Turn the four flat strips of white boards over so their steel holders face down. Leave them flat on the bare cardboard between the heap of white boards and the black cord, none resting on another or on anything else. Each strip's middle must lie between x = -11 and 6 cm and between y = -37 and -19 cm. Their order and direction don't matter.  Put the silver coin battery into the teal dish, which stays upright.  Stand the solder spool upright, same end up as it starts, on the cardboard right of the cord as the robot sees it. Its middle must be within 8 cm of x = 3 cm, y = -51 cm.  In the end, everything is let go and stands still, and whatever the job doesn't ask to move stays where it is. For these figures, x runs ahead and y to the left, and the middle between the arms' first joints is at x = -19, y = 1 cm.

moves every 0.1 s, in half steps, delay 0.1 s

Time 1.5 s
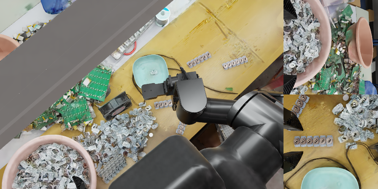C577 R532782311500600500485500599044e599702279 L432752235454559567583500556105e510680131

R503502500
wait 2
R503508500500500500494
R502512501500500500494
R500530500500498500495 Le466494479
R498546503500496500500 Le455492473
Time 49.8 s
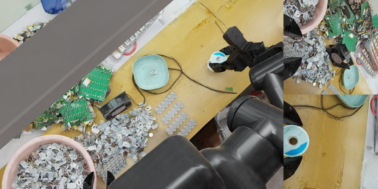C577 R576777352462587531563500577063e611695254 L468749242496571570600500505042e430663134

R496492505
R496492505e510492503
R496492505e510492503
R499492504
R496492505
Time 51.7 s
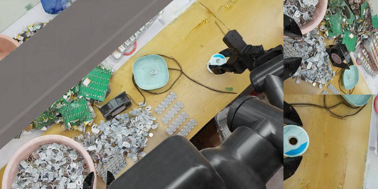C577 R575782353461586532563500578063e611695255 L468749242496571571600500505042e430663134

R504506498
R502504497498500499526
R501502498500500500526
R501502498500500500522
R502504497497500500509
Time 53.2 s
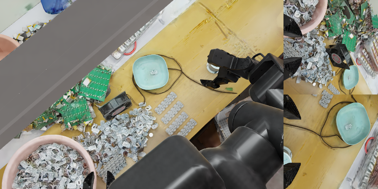C577 R556772334458587528518478596082e621683253 L468749242496571571600500505042e430663134

R377524366513438474462
R384524366508448471480
R389520373503458470492
R390518374498466470500e423588572
R401518380491476470500e388604559
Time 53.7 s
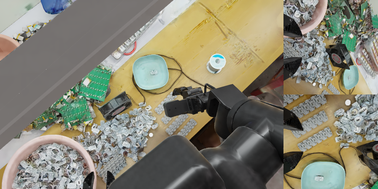C577 R530777305475595520469473591044e615689266 L468749242496571571600500505042e430663134

R407520382485482471500
R422518398481490472500
R435518414480498474500
R457514448485500483500e417540466
R474510472490500490500e459522445
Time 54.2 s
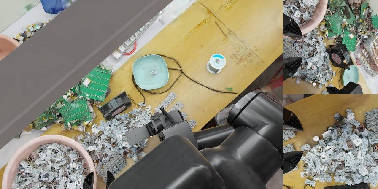C577 R513780281496600503459496591044e589708274 L468749242496571571600500505042e430663134

R501510486493504492500
R502506494
R504504498
R504504498e502500481
R504504498e502500481
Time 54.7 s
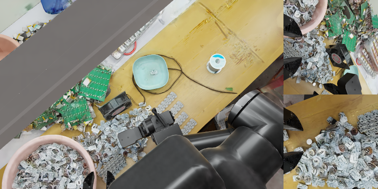C577 R512781280499600500460499591044e585710268 L468749242496571571600500505042e430663134

R505504497
R502504497
R502502497
R504502498
R504504498
R502504497
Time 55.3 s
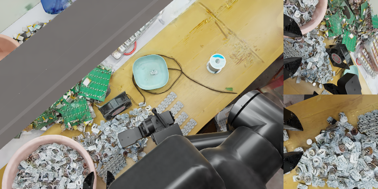C577 R512781280499600500460500592044e585710266 L468749242496571571600500505042e430663134

R504504498
R504504498
R504504498
R504502498
R504502498
R504506498500502500463
R504510498500502500463
R504524498500506497472
R504538498500510497491e490504467
R504544498498512499500e491502463
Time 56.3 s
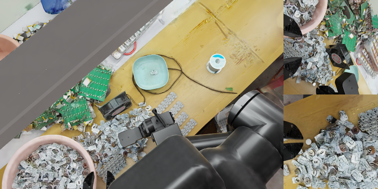C577 R512785280499600501463499593003e585710264 L468749242496571571600500505042e430663134

R509546495498512499500
R507530498500508497500
R505516497
R503508500
R502504501
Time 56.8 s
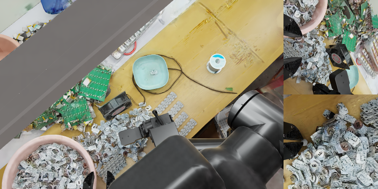C577 R513792280500600500469500595003e583710259 L468749242496571571600500505042e430663134

R501506498
R501508498
R501508498
R502508497
R502506497
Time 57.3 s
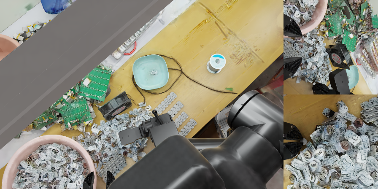C577 R513793280500600500469500595003e583710259 L468749242496571571600500505042e430663134

R504506498
R504506498
R504506498
R504506498
R504506498
R504506498
R504506498
R504506498
R504506498
R504506498
R504506498
R504506498
R504506498
R504506498
R504506498
R504506498
R505506497
R505506497
R509506495
R513506493
R520506490
R525506487
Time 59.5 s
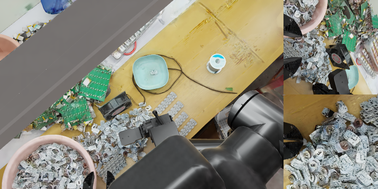C577 R513793280499600501469499595002e584710259 L468749242496571571600500505042e430663134

R527506485
R527506485
R527506485
R525506484
R525506484
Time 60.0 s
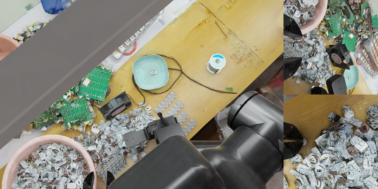C577 R517793278499600501468499595002e588709257 L468749242496571571600500505042e430663134

R525506484
R521506486
R517506488
R515506491
R512504491
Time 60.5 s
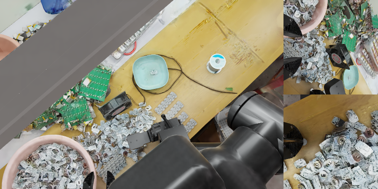C577 R520793277499600501469499595002e590708257 L468749242496571571600500505042e430663134

R509492492
R506480492498502499500
R490470497500508500540
R478464498500512500540
R473470499502510501531
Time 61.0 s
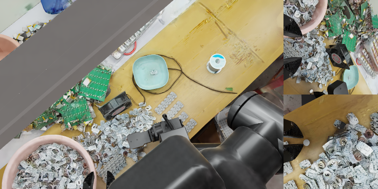C577 R519787276500600500473500596031e589708256 L468749242496571571600500505042e430663134

R480482500500508500513e477504472
R490492497e486500469
R501500496
R505504497
R502502497
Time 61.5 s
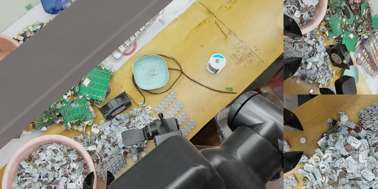C577 R516784276500600500477500597043e585709253 L468749242496571571600500505042e430663134

hold
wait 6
R501504498500498500482
R500508500500494500482
R503520500500482500486
R504528501502470501495
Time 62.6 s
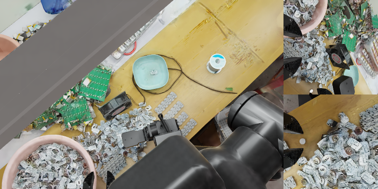C577 R517787275500600500471500596026e587709254 L468749242496571571600500505042e430663134

R505528504503468500500
R503526502500472500500
R500518503500482500500
R502510507501492498500
R499508502e498502519
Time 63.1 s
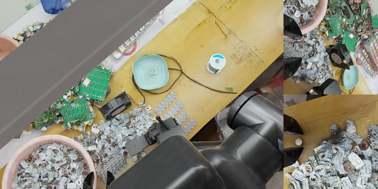C577 R517792275500600500453500588025e590708259 L468749242496571571600500505042e430663134

R499508502e500502520
R498504506
R499502504
R499502504
hold
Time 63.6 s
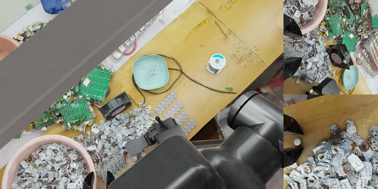C577 R517793275501600500453500588025e590708261 L468749242496571571600500505042e430663134

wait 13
R499502504
R499504504
R499504504502500501484
R499504504502500501484
R502498504502500501487
R503498502500500500495
R503492502500500500495
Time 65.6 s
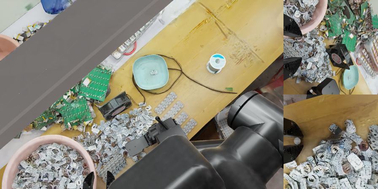C577 R518793275500600500453500588015e590708261 L468749242496571571600500505042e430663134

R499486504500500500495
R497466510500500500504e502500524
R494450518
R481448556
R476454586
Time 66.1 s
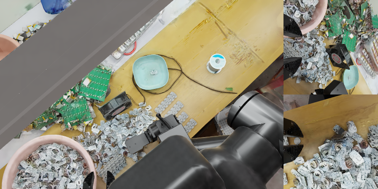C577 R518785279501600498453502588015e590708268 L468749242496571571600500505042e430663134

R469468631
R466482651
R468490665506502502500
R468490668506502502500
R470490659
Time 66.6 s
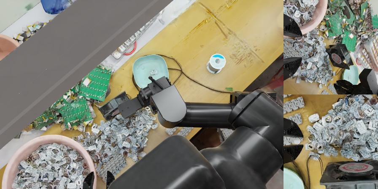C577 R510782312500600499452501588015e584707284 L468749242496571571600500505042e430663134

R471488655
R477490617
R484492586
R492496542e488488531
R497496520e500488523
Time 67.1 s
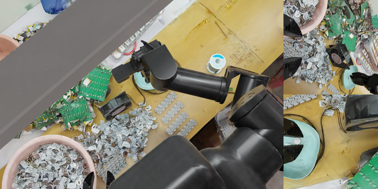C577 R506780337500600500453500588015e577705296 L468749242496571571600500505042e430663134

R498498506
R498498503
R498498503
R499498504
R499498504
hold
R500498503
R499498502
R499498502
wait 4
R499502502
R499506502
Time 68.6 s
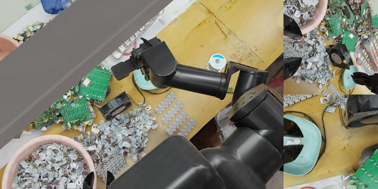C577 R505780337500600501453499588015e576704298 L468749242496571571600500505042e430663134

R500524500
R501540498
R504548495
R505548497
R505532497
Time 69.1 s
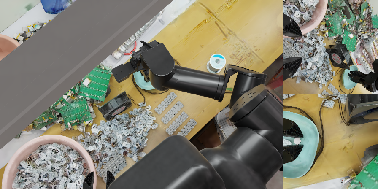C577 R505789338499600501453499588015e575705297 L468749242496571571600500505042e430663134

R504516498
R501506498500500500514
R501504498500500500513
R500492497500500500510
R500482497
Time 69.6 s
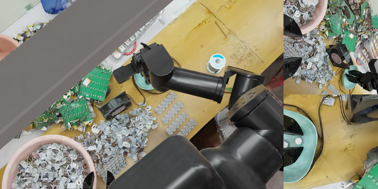C577 R506790337500600501453499588026e575705296 L468749242496571571600500505042e430663134

R500448500
R501420498
R496418502502500501517
R496430502502500501517
R497462500500500500513e509482527
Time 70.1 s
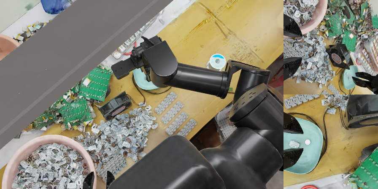C577 R506774337500600500453500589039e578702300 L468749242496571571600500505042e430663134

R496484502500498500505e506484525
R499496502
hold
hold
hold
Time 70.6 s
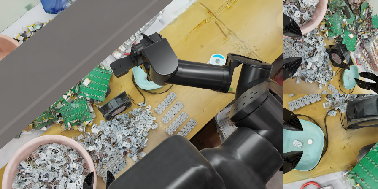C577 R506772337500600501453500588043e578700303 L468749242496571571600500505042e430663134

hold
hold
hold
hold
hold
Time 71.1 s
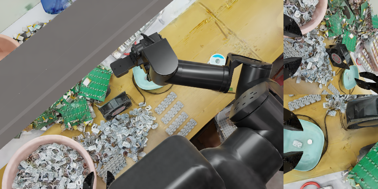C577 R506772337500600501453500588043e578700303 L468749242496571571600500505042e430663134

hold
hold
hold
hold
hold
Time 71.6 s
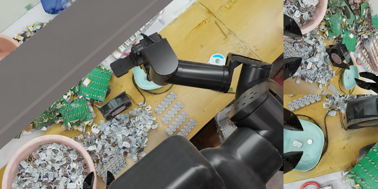C577 R506772337500600501453500588043e578700303 L468749242496571571600500505042e430663134

done
